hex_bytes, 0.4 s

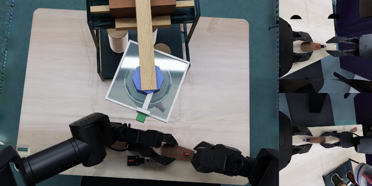R 186 1130 23, -39 91 9, 23 0 97, 35. L 109 1183 41, 71 69 -15, -21 0 -98, 45. Camera 1206, 0 98 20, 100 0 0

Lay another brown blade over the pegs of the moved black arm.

83A7F792F8098177E1C158087F87FD800800800B53
